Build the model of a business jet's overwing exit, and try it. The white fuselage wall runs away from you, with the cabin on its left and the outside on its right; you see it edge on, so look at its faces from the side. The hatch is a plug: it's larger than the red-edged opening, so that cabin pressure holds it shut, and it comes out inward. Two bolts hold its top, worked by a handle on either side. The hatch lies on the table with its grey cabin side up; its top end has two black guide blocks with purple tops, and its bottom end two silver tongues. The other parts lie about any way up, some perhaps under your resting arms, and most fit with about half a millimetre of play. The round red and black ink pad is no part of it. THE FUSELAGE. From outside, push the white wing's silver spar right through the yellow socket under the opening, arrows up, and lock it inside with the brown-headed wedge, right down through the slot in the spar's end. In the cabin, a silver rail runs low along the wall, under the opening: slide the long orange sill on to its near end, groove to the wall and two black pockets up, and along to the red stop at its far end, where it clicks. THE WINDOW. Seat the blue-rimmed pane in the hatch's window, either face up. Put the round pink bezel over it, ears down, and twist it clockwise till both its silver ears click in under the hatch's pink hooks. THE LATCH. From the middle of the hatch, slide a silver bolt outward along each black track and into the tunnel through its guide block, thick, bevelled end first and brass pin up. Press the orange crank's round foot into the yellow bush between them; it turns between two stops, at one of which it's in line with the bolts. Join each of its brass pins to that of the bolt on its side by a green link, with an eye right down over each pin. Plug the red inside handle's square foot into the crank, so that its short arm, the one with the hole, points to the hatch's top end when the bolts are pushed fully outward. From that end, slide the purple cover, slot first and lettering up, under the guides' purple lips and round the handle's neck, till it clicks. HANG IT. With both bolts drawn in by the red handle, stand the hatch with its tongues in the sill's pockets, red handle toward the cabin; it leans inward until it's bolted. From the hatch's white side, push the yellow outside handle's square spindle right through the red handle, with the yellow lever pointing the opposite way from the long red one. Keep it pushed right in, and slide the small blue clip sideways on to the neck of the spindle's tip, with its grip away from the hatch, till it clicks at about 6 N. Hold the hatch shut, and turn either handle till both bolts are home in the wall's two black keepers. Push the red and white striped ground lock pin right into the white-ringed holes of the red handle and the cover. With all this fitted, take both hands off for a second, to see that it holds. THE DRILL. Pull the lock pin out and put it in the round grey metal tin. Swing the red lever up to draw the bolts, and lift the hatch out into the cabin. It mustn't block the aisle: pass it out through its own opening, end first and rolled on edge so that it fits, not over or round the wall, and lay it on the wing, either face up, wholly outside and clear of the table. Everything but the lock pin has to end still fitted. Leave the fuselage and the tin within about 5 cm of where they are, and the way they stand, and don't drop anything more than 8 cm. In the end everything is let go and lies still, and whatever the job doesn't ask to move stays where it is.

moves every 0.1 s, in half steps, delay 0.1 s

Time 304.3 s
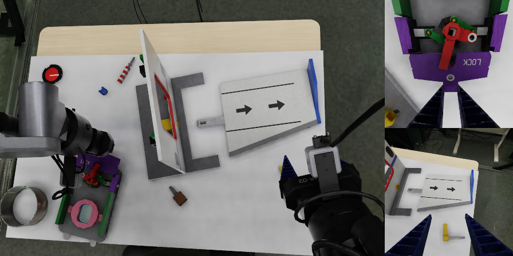C577 R527665273483566573598500522060e539594160 L414708285499600496402499522024e365594271

hold
hold
hold
L500502494
L499500490502502500490
L499500490506502500490
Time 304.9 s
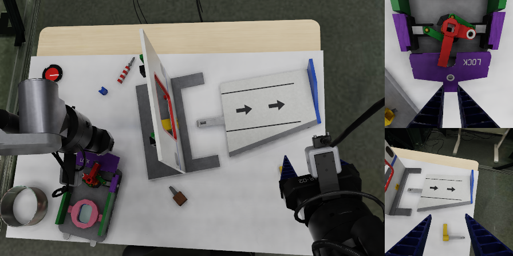C577 R527665273483566573598500522060e539594160 L414707286498600496402499522024e365594271

L495502490508500500490
L496504492508500500490
L496504494508500502490
L494502492
L493502488
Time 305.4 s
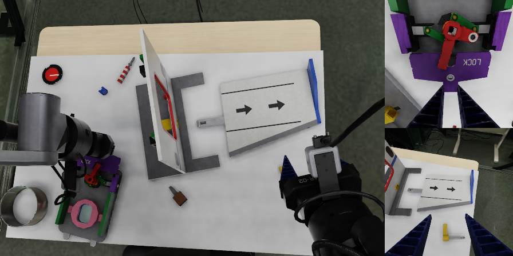C577 R527665273483566573598500522060e539594160 L415707285499600504402498522024e364595270

L493502488
L493504488
L496504492498500498490
L496502494498500494490
L494502494
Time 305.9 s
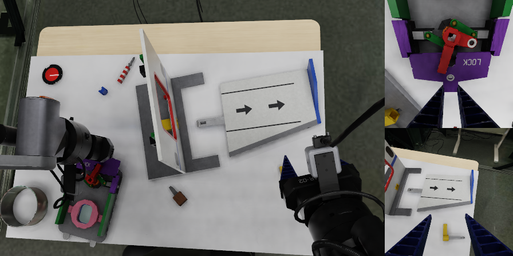C577 R527665273483566573598500522060e539594160 L415707284499600504403498522024e363595270

L496502492
L498502492
L496502492
L495502490498500502490
L495502490498500504490
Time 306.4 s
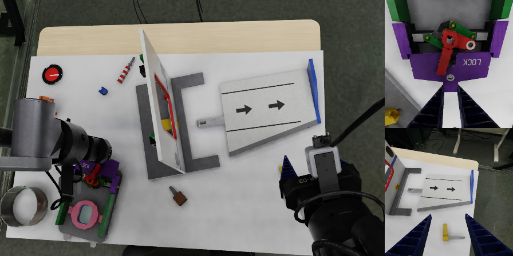C577 R527665273483566573598500522060e539594160 L414707283501600504403500522024e361595269

L497502488
L497502488
L497502488
L495502488
L494502490
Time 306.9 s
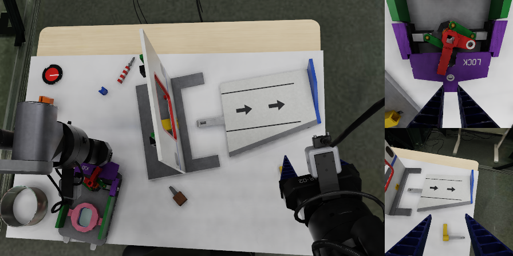C577 R527665273483566573598500522060e539594160 L414707281500600503403499522024e362595269

L494504492
L494504494
L494504494
L494502496
L496502496
L496502498
L498502498
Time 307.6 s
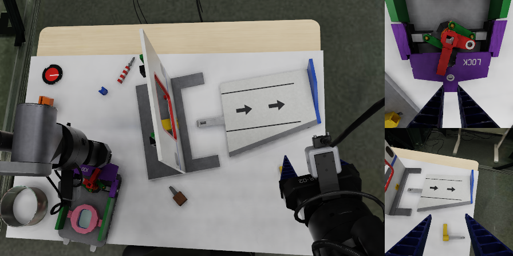C577 R527665273483566573598500522060e539594160 L413707281500600503403499522024e361595269

L498502496
L498502496
L498502498
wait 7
L500500502
L500500506
L503500512
L503498516
L503498514
L503498512
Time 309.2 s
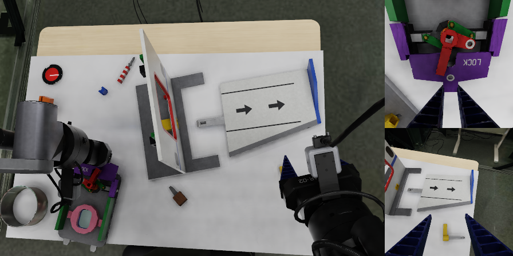C577 R527665273483566573598500522060e539594160 L413708281499600502403499522024e362595269

L502498506
L502498506
L502496506
L502496506
L502498506
L502498506
L502498506
L502496506
L502496506
L502498506
L502498506
L502498506
L502498506
L502498506
L502498504
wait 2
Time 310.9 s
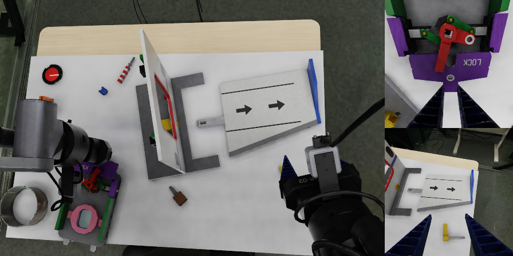C577 R527665273483566573598500522060e539594160 L413708282499600503403499522024e362595269

hold
L502498504494500500490
L502500506488498503490
L503500510494498502490
L502500504
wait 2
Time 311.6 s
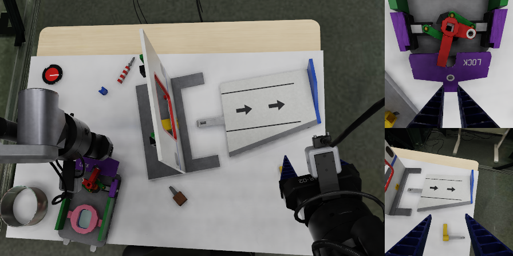C577 R527665273483566573598500522060e539594160 L414708283498600498402499522024e364595271

hold
L500500494
L498500492
L497502490
L494502490
L494502492504500500490
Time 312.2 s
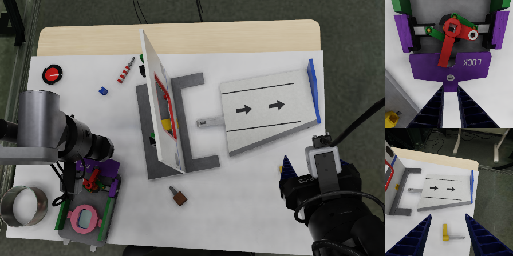C577 R527665273483566573598500522060e539594160 L415707282499600498402499522024e364595270

L494502496508500500490
L496504492508500502490
L494502492508500502490
L495502490
L495502488
